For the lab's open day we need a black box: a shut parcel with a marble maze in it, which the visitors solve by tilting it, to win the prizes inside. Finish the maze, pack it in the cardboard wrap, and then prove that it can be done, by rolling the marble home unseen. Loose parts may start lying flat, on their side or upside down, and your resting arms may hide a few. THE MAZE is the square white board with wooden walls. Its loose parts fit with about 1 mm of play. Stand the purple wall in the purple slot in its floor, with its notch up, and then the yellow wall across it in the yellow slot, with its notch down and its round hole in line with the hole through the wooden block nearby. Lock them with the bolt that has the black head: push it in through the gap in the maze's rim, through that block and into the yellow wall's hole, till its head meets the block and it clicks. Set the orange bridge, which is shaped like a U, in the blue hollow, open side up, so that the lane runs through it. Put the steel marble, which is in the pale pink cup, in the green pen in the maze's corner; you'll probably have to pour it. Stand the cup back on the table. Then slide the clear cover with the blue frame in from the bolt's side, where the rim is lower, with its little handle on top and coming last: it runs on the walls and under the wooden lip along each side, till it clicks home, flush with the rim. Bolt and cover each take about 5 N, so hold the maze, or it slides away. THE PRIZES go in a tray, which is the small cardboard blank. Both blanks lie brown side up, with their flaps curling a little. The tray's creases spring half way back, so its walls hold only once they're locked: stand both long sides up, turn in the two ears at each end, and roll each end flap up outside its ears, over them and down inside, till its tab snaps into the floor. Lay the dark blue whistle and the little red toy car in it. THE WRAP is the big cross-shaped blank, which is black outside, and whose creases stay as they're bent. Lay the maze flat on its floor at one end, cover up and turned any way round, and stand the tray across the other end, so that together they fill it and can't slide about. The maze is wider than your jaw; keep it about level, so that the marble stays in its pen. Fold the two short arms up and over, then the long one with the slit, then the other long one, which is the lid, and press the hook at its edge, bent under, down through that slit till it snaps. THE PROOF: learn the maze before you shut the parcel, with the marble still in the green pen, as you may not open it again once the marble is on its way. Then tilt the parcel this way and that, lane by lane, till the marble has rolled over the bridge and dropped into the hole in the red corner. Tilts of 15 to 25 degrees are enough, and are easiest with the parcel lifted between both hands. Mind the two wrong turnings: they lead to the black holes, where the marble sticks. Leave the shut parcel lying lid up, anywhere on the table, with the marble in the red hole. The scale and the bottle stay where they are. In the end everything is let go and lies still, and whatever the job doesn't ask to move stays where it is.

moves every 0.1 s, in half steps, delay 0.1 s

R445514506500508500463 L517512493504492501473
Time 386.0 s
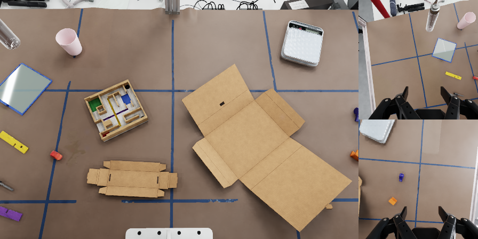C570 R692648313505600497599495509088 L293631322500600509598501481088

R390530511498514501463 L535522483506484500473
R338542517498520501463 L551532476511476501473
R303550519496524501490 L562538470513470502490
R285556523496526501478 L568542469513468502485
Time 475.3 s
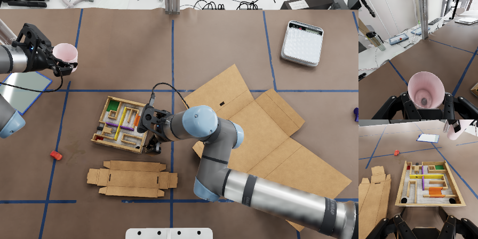C570 R468695311447584512522500598088 L402673374540575552567515428072

L526488415484580517490
L526488415483580518490
L526488415482580516490
L526488415482578516490
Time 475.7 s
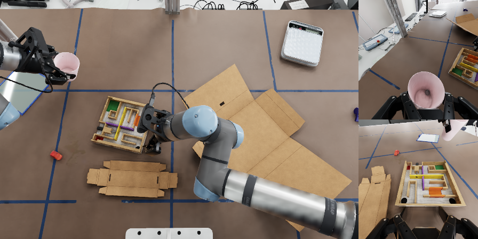C570 R468695311447584512522500598088 L405672363548582532539513409072

L526488415484578515490
L526486415484578515490
L526490421485572519490
L528492427487568525490
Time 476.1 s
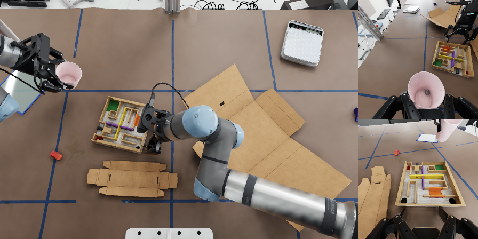C570 R468695311447584512522500598088 L408672353548587509506507400072

L530500441492552534490
L533508452497540543490
L537516463502526554490
L536522474506516561490
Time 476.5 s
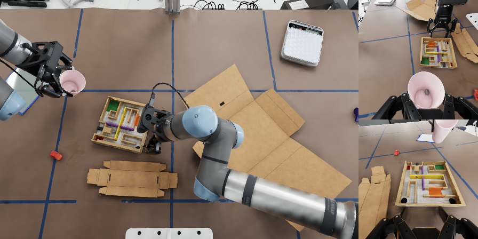C570 R468695311447584512522500598088 L411673345537593495482502402072

L538526480510508566490
L537528484513504569490
L538528486516502571490
L538526488516502571490
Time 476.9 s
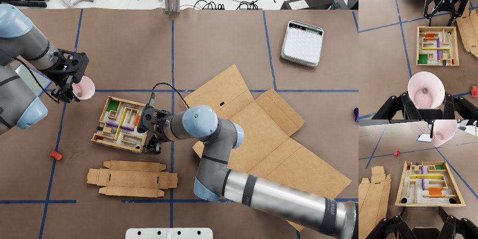C570 R468695311447584512522500598088 L416676343511599497478500402072

L529518491513502555490
L521510493509502537490
L511502496507502521490
L508498500503502510490
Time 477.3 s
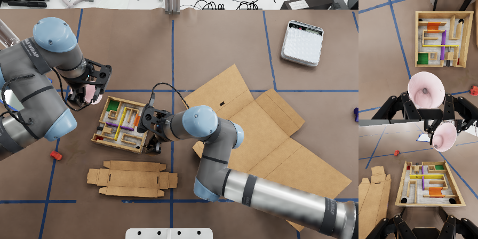C570 R468695311447584512522500598088 L419680341487599503478500403072

L504496501
L503496501
L503496501
hold
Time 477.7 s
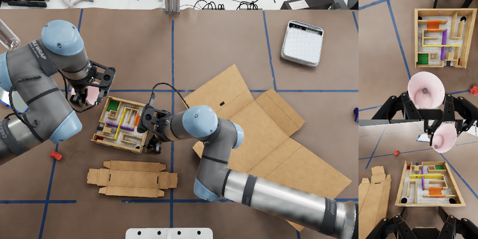C570 R468695311447584512522500598088 L420679341483599504477500403072

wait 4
L503510501504500511490
L506520500506498525490
L510530499509498537490
L514536498512498545490
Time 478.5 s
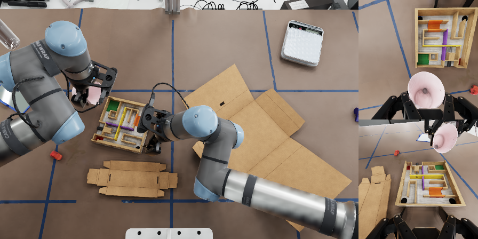C570 R468695311447584512522500598088 L421680342480598505477500403072

L513530496510500547490
L511522496510500547490
L511510496510500545490
L510500497509500543490
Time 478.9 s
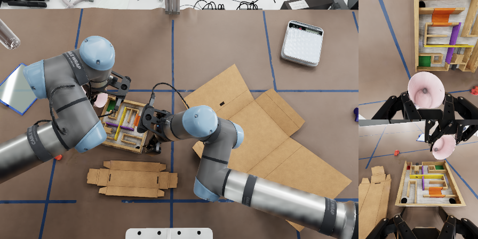C570 R468695311447584512522500598088 L422683341464593508477500403072

L510496497510500539490
L507492496509500537490
L507492496508500533490
L507492496507500529490
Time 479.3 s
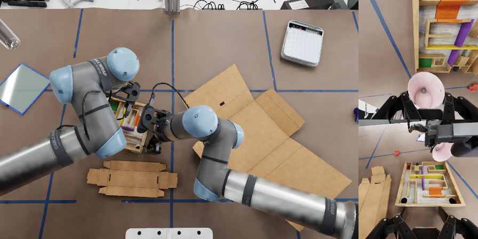C570 R468695311447584512522500598088 L423683341447584512477500403072

L505494496506500527490
L505494496506500525490
L506494498506500525490
L506494498505500524490
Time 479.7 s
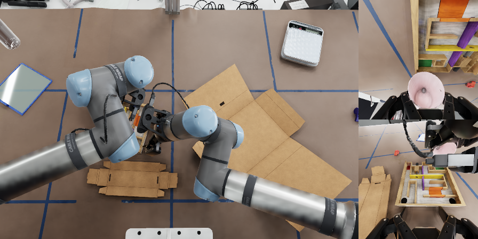C570 R468695311447584512522500598088 L424682341438577515478500403072

L504494499503502518490
L503496497502502512490
L501498497500502508490
hold
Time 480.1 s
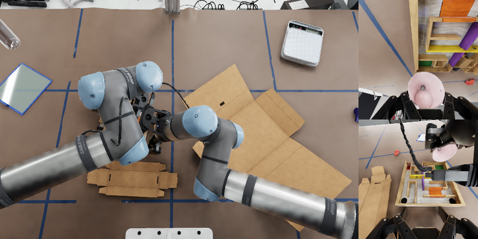C570 R468695311447584512522500598088 L424682341433572516477500403072

hold
hold
hold
hold
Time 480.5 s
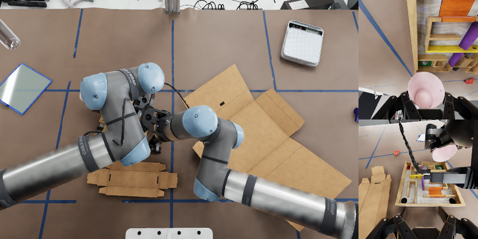C570 R468695311447584512522500598088 L424682341431571516477500403072

hold
hold
L494498502496498480490
L490496503491498459490
L484492503486500442490
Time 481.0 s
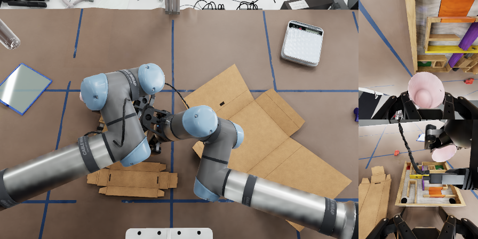C570 R468695311447584512522500598088 L425682340433572516477500403072

L479488507484500429490
L478486505482500422490
L478484505481500420490
L473478506480500416490
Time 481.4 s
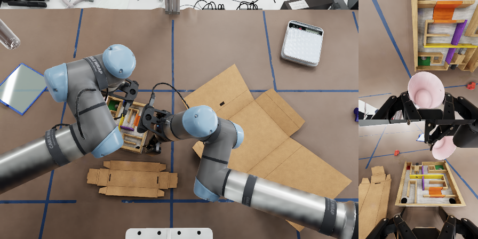C570 R468695311447584512522500598088 L423682341451586511477500403072

L469472508481502412490
L461464510480502408490
L454456512479502404490
L450452515481500403490
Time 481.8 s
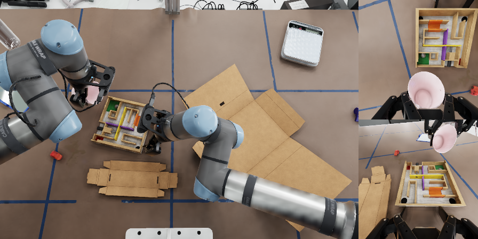C570 R468695311447584512522500598088 L419679342489599502478500403072

L445450517481496403490
L444456530490482415490
L444462542498468425490
L448472562508448443490
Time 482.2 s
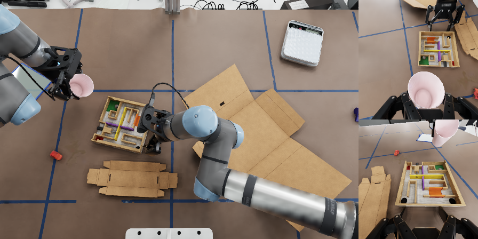C570 R468695311447584512522500598088 L414675345528596496481502402072

L451482578514432456490
L457490591518418465490
L460494600520410471490
L461496604523406472490
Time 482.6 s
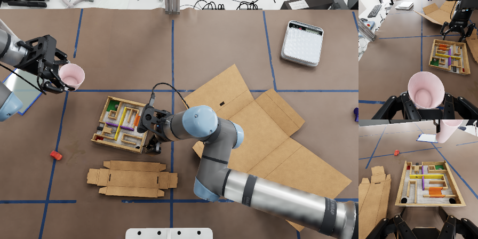C570 R468695311447584512522500598088 L409673352545589507503507400072

L464498605523404474490
L464498605523404474490
L464498605523402474490
L462498606523402474490
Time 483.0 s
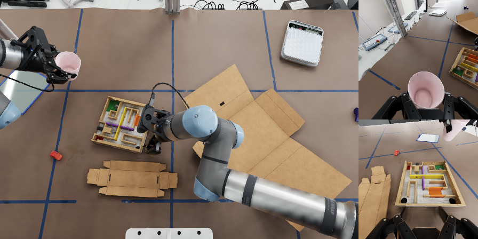C570 R468695311447584512522500598088 L405672367545581537547514413072

L462500606523402474490
L461500604523402474490
L461500604524404476490
L461498604524404476490
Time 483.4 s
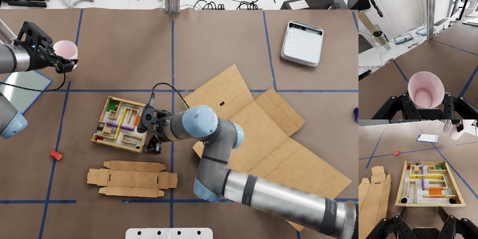C570 R468695311447584512522500598088 L401673378535573559576515436072

L461498604524404476490
L461498604524404476490
L462500602524402476490
L466512592521412479490
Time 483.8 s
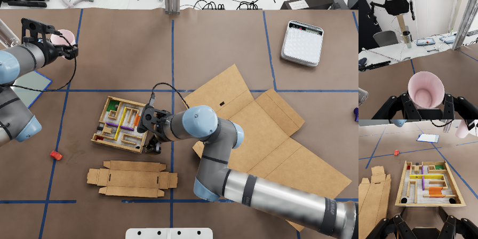C570 R468695311447584512522500598088 L396673393511563577597510478072

L470524580519422481490
L480552557515446487490
L486576536510466493490
L493570519505482496490
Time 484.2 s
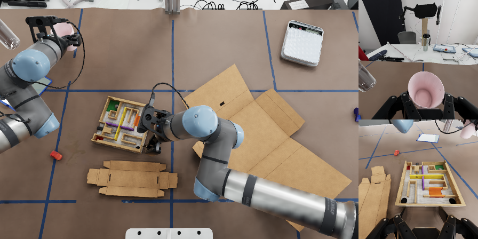C570 R468695311447584512522500598088 L392675402491557581599503510072

L496558508503492497490
L499540503
L498528501
L500518500
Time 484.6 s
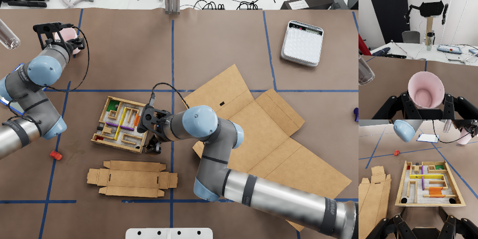C570 R468695311447584512522500598088 L391683404485556582599501517072

L500510500
L500506500
hold
hold
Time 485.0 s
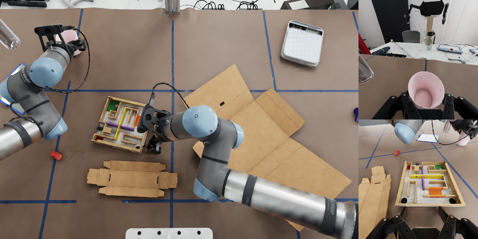C570 R468695311447584512522500598088 L391685404485556582598500517072

hold
hold
L500500500500500500516
L500500500500500500516
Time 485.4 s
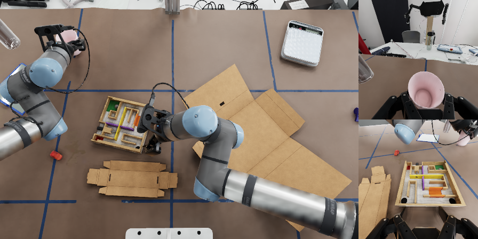C570 R468695311447584512522500598088 L391685404485555582598500517072

L500500500500500500516
L500500500500500500516
L500500500500500500515
hold
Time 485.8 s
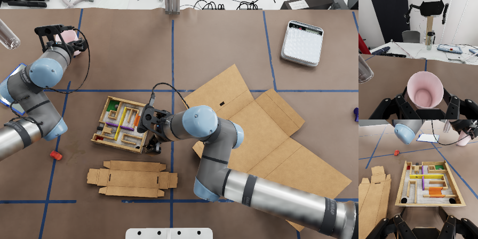C570 R468695311447584512522500598088 L391685404485555582598500517088

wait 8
L505482475
L509466453
L511438434
L512416423
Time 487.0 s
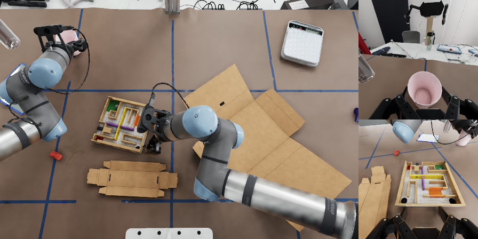C570 R468695311447584512522500598088 L392684403486555582598500517088

L510380426
L510354432
L485368423489508504473
L456388413476516505473
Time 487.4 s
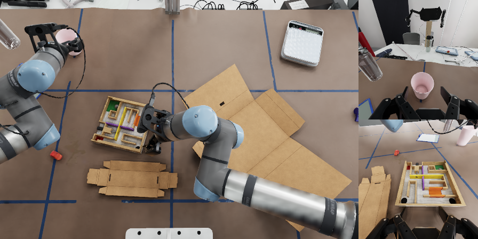C570 R468695311447584512522500598088 L393671393486556582599500517088

L414440393457528509473
L379484374441538512490
L356516360429546514486
L341536352423552514500
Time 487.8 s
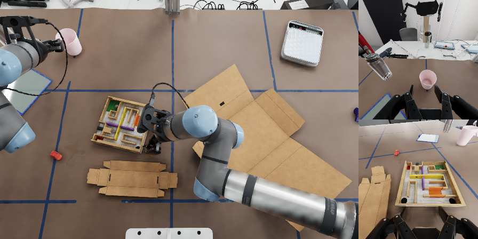C570 R468695311447584512522500598088 L387662384490565576599504509061

L333544347421554514500
L330548343418554513500
L328550342418554513500
L327550340418554513500
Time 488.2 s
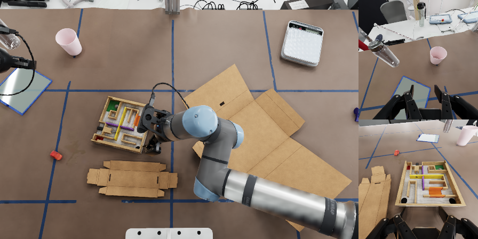C570 R468695311447584512522500598088 L365668364499588548598510482061

L327550340416556513500
L325552341416554513500
L368538380435542507500
L409524417457528503500
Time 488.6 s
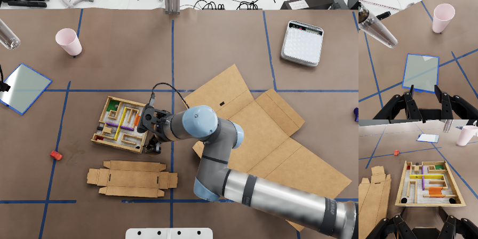C570 R468695311447584512522500598088 L344674345500599515590506457061

L450512453475516501500
L474506477487506500500
L486502490494502500500
L492502494
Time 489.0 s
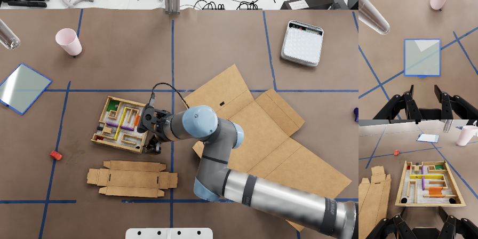C570 R468695311447584512522500598088 L336676338500600501586500449061

L495500497
hold
hold
hold
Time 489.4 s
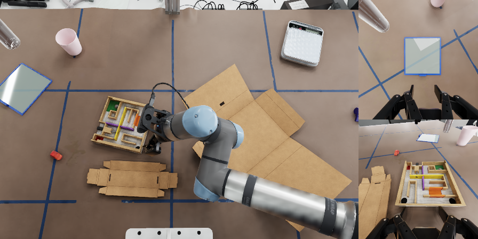C570 R468695311447584512522500598088 L335676337500600500586500449061

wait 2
L510520512503502501489
L517540522502502499489
L519566521500502500489
L515582516
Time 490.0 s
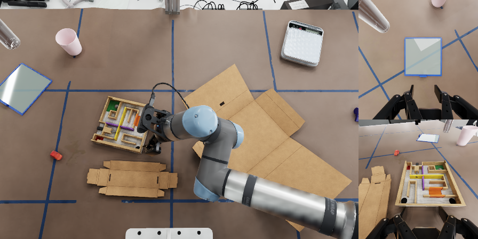C570 R468695311447584512522500598088 L336678338500600500586500449056

L511592509
L508598504
L504582501
L504566501
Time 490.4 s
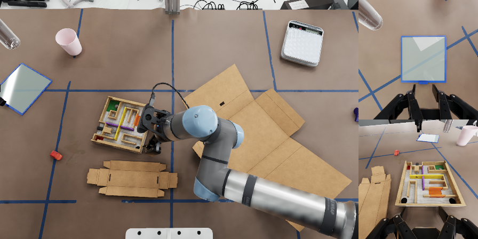C570 R468695311447584512522500598088 L337689340500600500586500449050

L502542499
L502526499
L502514499
L502508499
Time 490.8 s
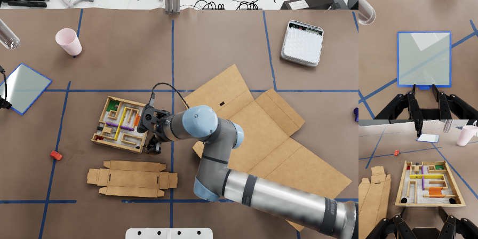C570 R468695311447584512522500598088 L337695340500600500586500449050

L502504499
hold
hold
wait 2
L502500499500500500460
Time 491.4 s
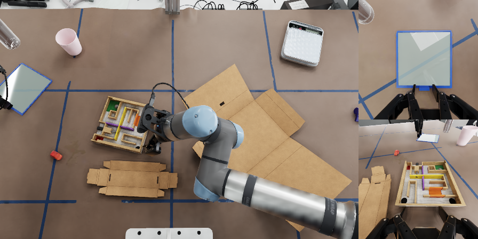C570 R468695311447584512522500598088 L337695340500600500586500449050

L500500500500500500460
L500500500500500500460
hold
L500500500500500500463
